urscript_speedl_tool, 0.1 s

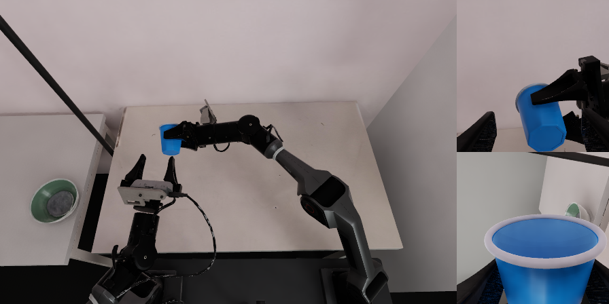R -171 631 389, -99 17 -1, 17 97 18, 60. L -190 585 297, 10 -5 99, 99 -3 -10, 72. Camera 894, -2 88 48, 100 2 0

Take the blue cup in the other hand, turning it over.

speedl(in_tool([-0.001, -0.050, -0.007, 0.07, 0.05, 1.36]), a=5) # right
rq_move(95) # right
speedl(in_tool([0.004, 0.001, 0.000, -0.03, 0.02, 0.01]), a=5) # left
rq_move(62) # left
